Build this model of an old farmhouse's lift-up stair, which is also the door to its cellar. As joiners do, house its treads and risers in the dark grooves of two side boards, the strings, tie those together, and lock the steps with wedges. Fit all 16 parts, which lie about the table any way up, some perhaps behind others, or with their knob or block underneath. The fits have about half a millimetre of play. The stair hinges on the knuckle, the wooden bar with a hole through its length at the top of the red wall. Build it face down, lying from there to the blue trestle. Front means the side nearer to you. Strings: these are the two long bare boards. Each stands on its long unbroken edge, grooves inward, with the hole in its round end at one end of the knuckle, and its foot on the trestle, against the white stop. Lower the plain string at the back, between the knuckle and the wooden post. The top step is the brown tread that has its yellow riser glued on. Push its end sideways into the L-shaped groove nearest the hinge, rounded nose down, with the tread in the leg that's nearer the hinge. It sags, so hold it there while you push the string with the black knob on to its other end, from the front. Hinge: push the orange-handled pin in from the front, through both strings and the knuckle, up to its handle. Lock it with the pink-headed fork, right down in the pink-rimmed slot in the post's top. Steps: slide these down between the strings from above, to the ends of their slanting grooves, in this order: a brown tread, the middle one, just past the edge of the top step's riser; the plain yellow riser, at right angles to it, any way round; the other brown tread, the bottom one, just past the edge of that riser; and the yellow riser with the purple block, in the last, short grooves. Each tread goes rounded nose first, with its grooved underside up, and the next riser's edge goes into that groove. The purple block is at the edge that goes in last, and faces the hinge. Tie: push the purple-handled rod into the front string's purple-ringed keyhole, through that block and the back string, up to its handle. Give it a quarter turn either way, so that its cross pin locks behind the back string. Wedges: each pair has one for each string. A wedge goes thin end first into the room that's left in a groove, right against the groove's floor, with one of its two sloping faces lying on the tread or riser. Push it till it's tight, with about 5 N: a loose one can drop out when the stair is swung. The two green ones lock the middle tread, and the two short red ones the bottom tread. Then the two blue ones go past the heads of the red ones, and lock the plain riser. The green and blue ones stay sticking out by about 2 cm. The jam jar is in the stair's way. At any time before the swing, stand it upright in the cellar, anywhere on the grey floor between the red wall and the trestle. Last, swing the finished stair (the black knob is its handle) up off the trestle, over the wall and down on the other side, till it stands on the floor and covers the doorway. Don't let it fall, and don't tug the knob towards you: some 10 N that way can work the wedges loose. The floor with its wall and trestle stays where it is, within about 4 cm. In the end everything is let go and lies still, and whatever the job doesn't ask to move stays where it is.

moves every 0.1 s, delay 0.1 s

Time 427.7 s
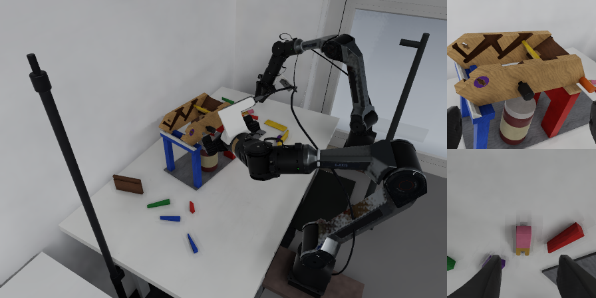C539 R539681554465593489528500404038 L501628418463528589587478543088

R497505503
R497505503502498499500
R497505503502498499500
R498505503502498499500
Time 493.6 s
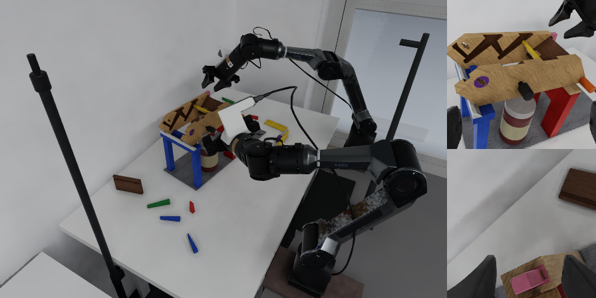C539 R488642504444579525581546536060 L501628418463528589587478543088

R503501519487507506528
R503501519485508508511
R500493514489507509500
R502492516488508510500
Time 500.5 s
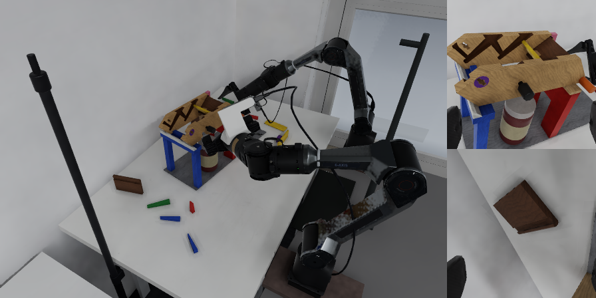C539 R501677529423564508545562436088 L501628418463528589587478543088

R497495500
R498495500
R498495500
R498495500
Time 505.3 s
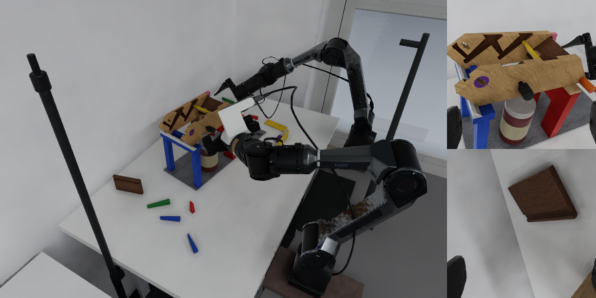C539 R497673529421561505553572454088 L501628418463528589587478543088

R492509495518482497500
R493509495518482497500
R493509495518482497500
R493508496518483497500
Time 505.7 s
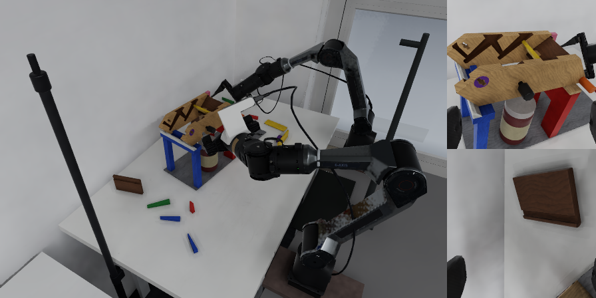C539 R495673527422562500561577482088 L501628418463528589587478543088

R493508496519483497500
R494508497519483497500
R493509497519483497500
R493509497519483497500
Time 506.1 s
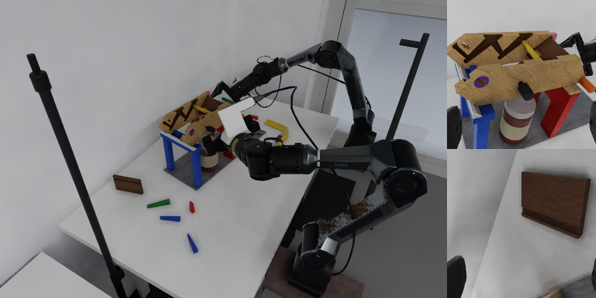C539 R493674527423564497563577509088 L501628418463528589587478543088

R494508497519483497500
R494508498519483497500
R494508499519483498500
R494508499519484498500
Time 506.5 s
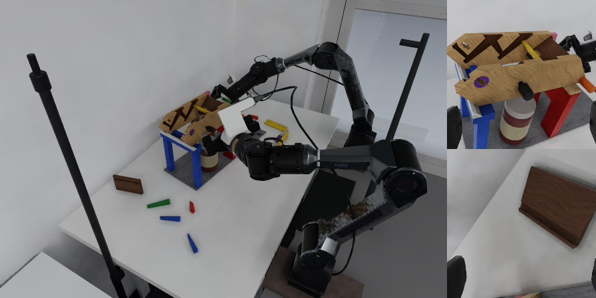C539 R491675526425566494561571535088 L501628418463528589587478543088

R494508500519484498500
R494508501519484498500
R494507501519484498500
R495507502519484498500
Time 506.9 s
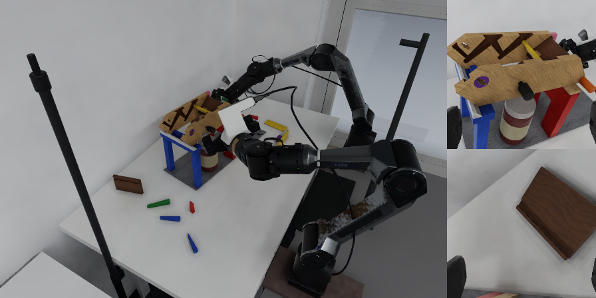C539 R490677526427568493554563556088 L501628418463528589587478543088

R495507502519484498500
R494507503519484498500
R494507503519485498500
R494506504519485498500
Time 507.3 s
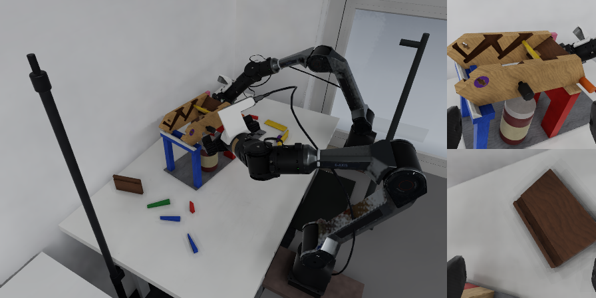C539 R490679526431572492541548578088 L501628418463528589587478543088

R494506505519485499500
R494505506519485499500
R494505506519484499500
R494505506519485499500
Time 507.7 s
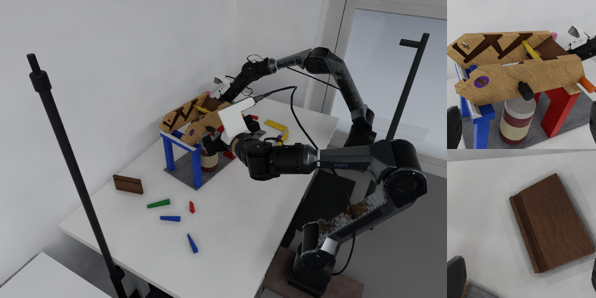C539 R489681527435576492525531592088 L501628418463528589587478543088

R494505507520485499500
R494504508519486499500
R494503508519486499500
R494502505513491500500
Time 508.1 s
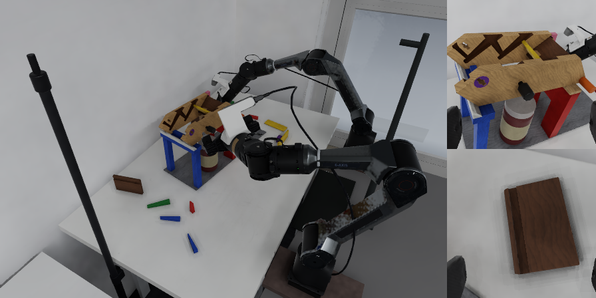C539 R489683529438578494510515598088 L501628418463528589587478543088

R494500503508496501500
R494499502504499502500
R494498501503500503500
R494498501502501503500
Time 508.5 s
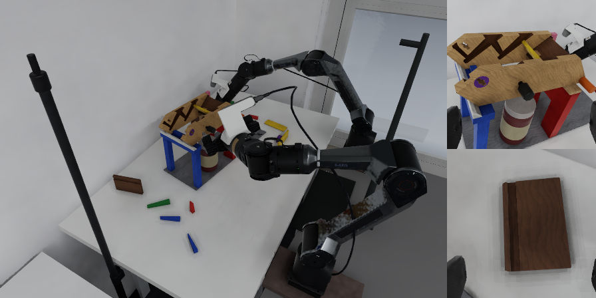C539 R490684529440580495503508600088 L501628418463528589587478543088

R494498502502502503500
R494498502502502503500
R494498502502502503500
R494498502501502503500
R494498502501502503500
R494498502502502503500
R494498502502502503500
R494498502502502503500
R494498502502502503500
R494498502502502503500
R494498502502502503500
R494498502501502503500
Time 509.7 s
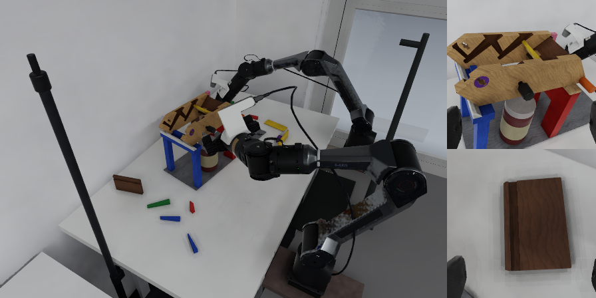C539 R490684529440580495502508600088 L501628418463528589587478543088

R496498502501502502500
R497500501
R498500501
R498500501
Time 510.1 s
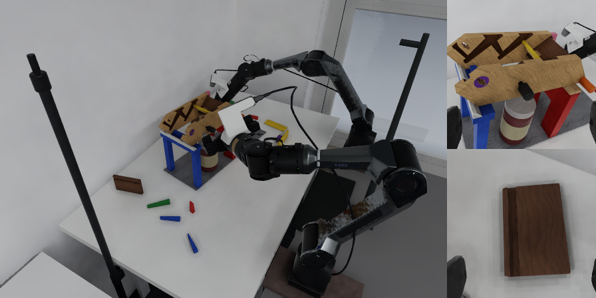C539 R489684529439579496503507600088 L501628418463528589587478543088

R498499502
R498499502
R498499502
R498499502
R498499502
R498499501
R499499501
hold
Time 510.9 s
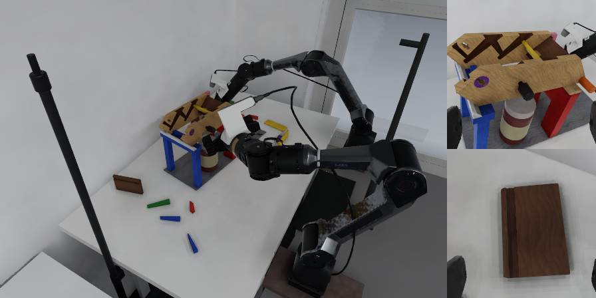C539 R488684530439579497504507600088 L501628418463528589587478543088

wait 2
R499500502504497500500
R499501504507493499500
R499501503507494499500
R500500501504496499500
hold
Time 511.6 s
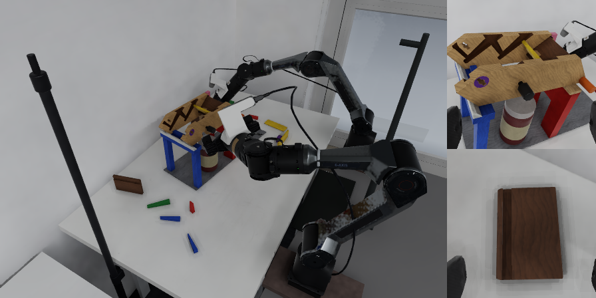C539 R488684531439579499500501600088 L501628418463528589587478543088

hold
hold
R495508500
R489516500
R487521500
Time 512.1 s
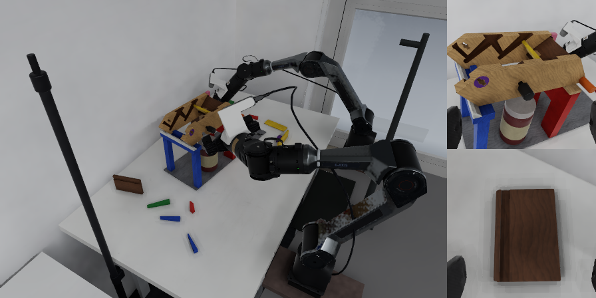C539 R487685531439579499499501600088 L501628418463528589587478543088

R488521499
R489516499
R493507500
R493504501
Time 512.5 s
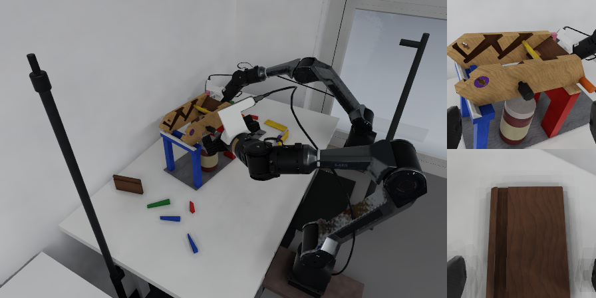C539 R483693531440580498497501600088 L501628418463528589587478543088

R493503501
R493503502
R494504500
R494504500
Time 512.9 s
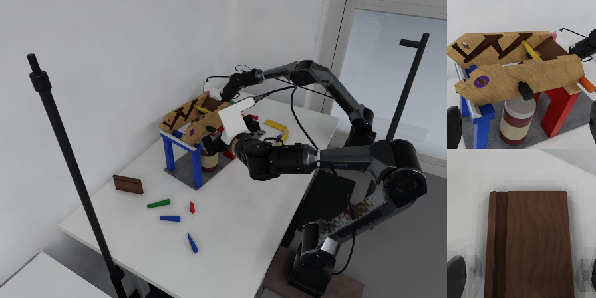C539 R481695531440580498498501600088 L501628418463528589587478543088

R494504500
R495502500
R497499501
R499498500
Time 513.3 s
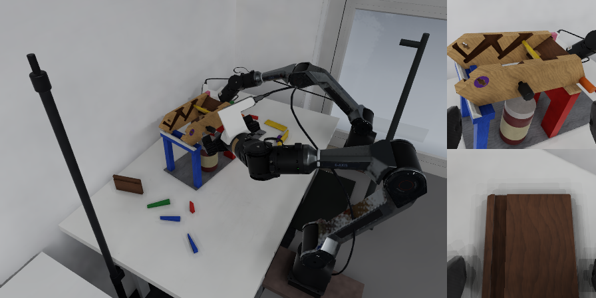C539 R480696531440580498498501600088 L501628418463528589587478543088

hold
hold
hold
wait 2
R500499500500500501460
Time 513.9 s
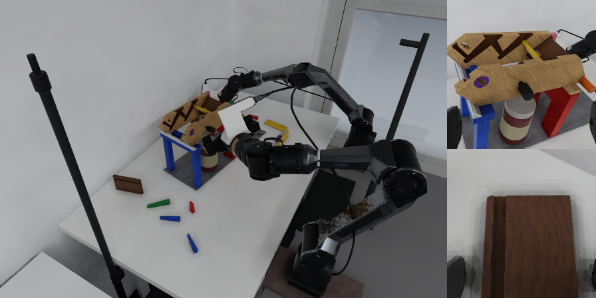C539 R480696531440580498498501600088 L501628418463528589587478543088

R500499500500500501460
R500499500500500501460
R500499500500500501460
R500499500500500500460
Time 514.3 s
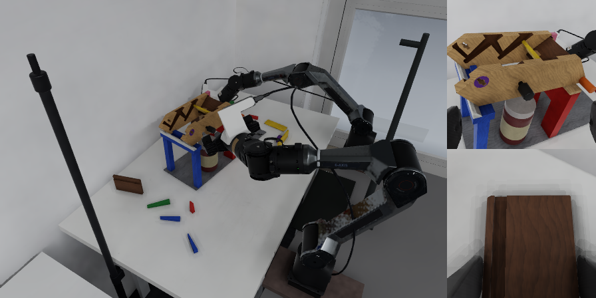C539 R480696531439579498498500600063 L501628418463528589587478543088

R500499500500500500460
R500491500
R500484500
R501477499
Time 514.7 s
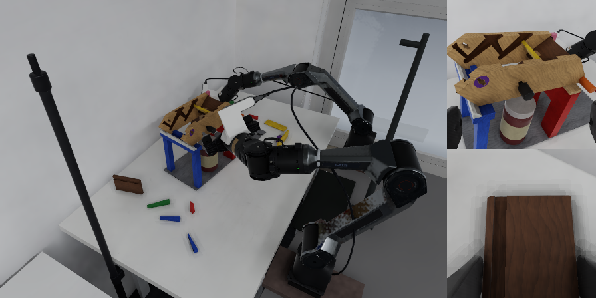C539 R480696531440580498498501600063 L501628418463528589587478543088

R500471500
R499474500
R498479500
R499486501
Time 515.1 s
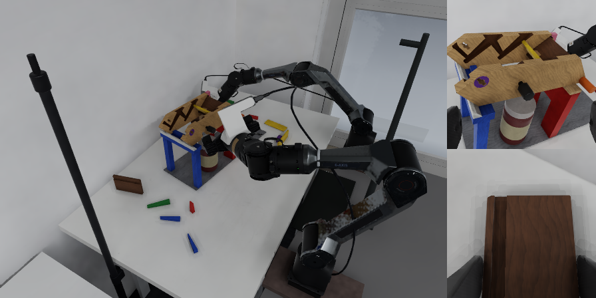C539 R480692531440580498499501600063 L501628418463528589587478543088

R499489500
R499489500
R499489501
R499489501
R498489501
R498489501
R499489501
R499489500
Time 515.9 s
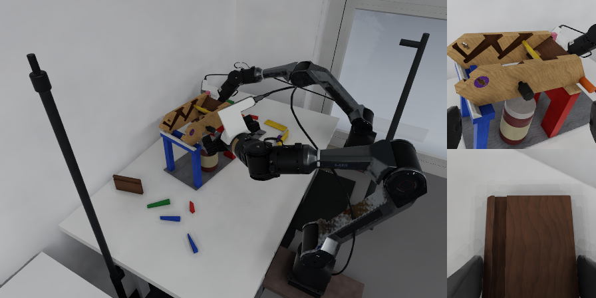C539 R480691531441580498498501600063 L501628418463528589587478543088

R499490500
R499490500
R499490501
R499490501
R499491500
R499492500
R499492500
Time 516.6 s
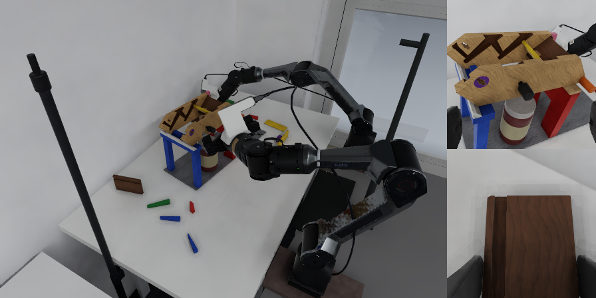C539 R480691531440580498498501600063 L501628418463528589587478543088

R499492501
R499492500
R499493501
R499494501
R499495501
R499495501
R499495501
R499495501
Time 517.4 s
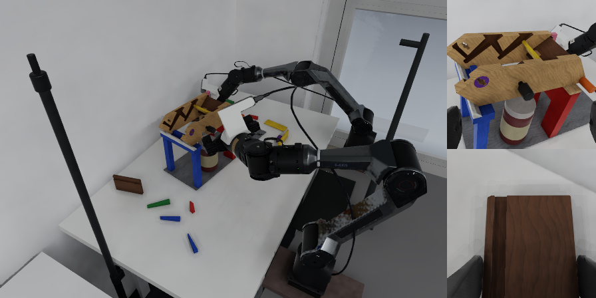C539 R480690531440580498498501600063 L501628418463528589587478543088

R500496501
hold
hold
hold
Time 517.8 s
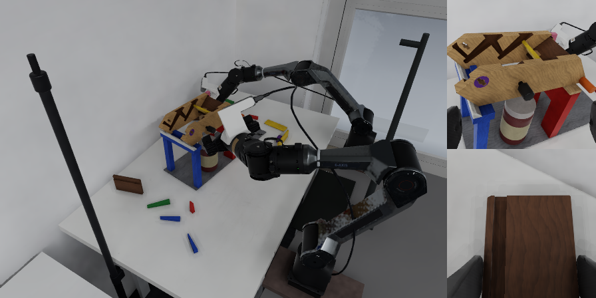C539 R480689531439580498498501600063 L501628418463528589587478543088

hold
hold
R499492503504500503490 L497509497497497498460
R499483505508500505490 L495518494494495495460
R497471507513500508490 L490529488489491493460
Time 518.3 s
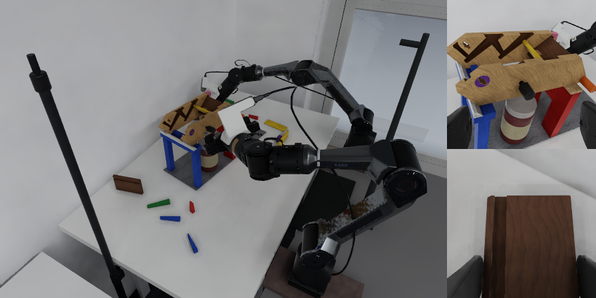C539 R480688531439579499498499600063 L500629418462529588587478544064

R495462508516499511490 L488537485486489491478
R496457507518499512490 L486540481485486491490
R496455506518498513490 L484540478484485492500
R497466505515499510490 L487531482488488495500
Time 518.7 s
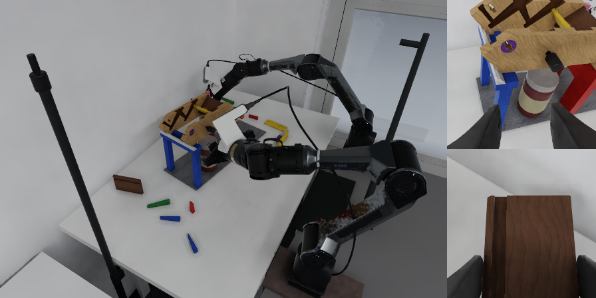C539 R480676534431572510498484599063 L497638413457544579579477556033

R498465504515499511490 L484528479488487497500
R499462503516499511490 L481527476487485499500
R499467503514499510490 L482523478488486500500
R499463501515499512490 L479519476488485503500
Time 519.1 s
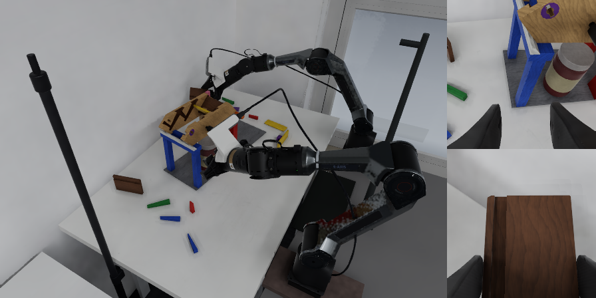C539 R480663534423562519498468595063 L494647406449556565569481570032

R499463500515498512490 L478515475489486505500
R500465500515498511490 L477513475489486506500
R498475501511499509490 L481508481491489506500
R498479501509500508490 L482503484493491507500
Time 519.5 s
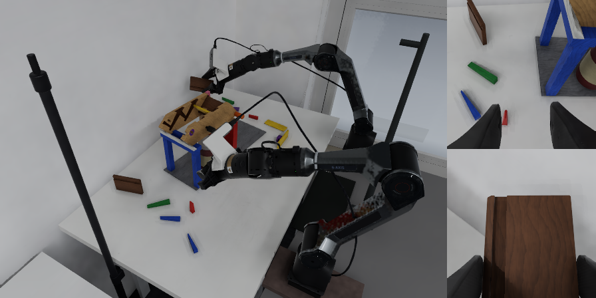C539 R481654533418553523498458591063 L490652402443561555561487578032

R498482501508500507490 L482499486494492509500
R499483500508499507490 L482497486494492510500
R498483500508499507490 L483496487494493510500
R497484500507500507490 L484495488495494510500
